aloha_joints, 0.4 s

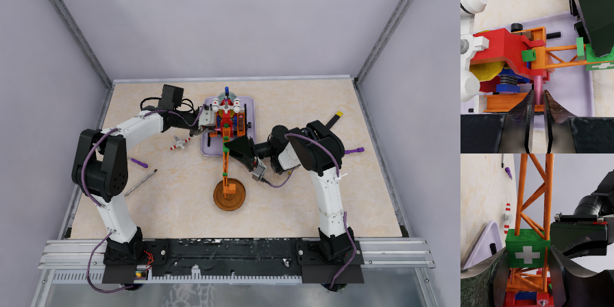R joints 22 134 53 82 -83 -90, 339 10 78, -25 97 1, 0 -1 100, 44. L joints -17 110 76 -18 51 67, 412 64 109, 14 -86 -49, -95 2 -32, 10. Camera -114 -18 855, 49 2 -87, 0 -100 -2
[-0.294, 1.916, 1.331, -0.316, 0.889, 1.161, 0.12, 0.382, 2.339, 0.926, 1.426, -1.441, -1.574, 0.51]

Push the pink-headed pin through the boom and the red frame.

[-0.297, 1.918, 1.333, -0.320, 0.894, 1.164, 0.41, 0.382, 2.340, 0.926, 1.436, -1.442, -1.567, 0.68]
